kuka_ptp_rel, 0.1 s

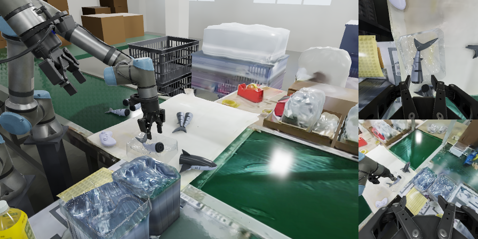R joints -73 -54 -111 -79 84 14, 369 -260 438, 48 1 -88, 2 -100 0, 88. L joints -95 -106 -108 -50 84 -143, 557 -8 126, 10 -9 -99, 67 74 0, 61. Camera 600 -915 681, 6 88 -47, 100 -7 0

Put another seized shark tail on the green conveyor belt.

L: PTP_REL {A1 1.05, A2 0.43, A3 1.24, A4 -2.05, A5 -0.16, A6 3.59}
L: GRIP(60.3)
